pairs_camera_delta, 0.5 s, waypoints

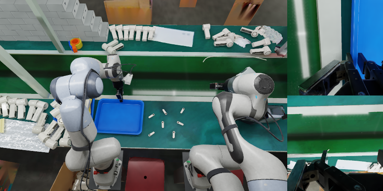R 407 -45 935, 1 -2 100, -100 -3 1, 88. L -165 33 1313, 11 87 49, -5 49 -87, 17. Camera 1208, -1 -46 -89

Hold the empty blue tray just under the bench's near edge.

L: position x=-3 y=+3 z=+0 rotation rx=+1.0 ry=-0.3 rz=+0.6 grip=+1
